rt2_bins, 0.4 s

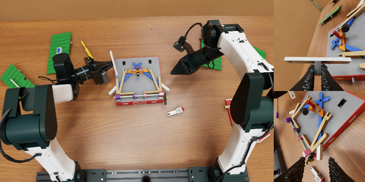R 393 -124 131, -9 69 -72, 61 -53 -59, 34. L 436 139 121, 47 -86 -19, -62 -17 -76, 9. Camera 67 33 789, 35 0 -94, -2 -100 0

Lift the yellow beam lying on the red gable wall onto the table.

0 125 91 121 109 129 110 166 138 150 115 141 124 127 255
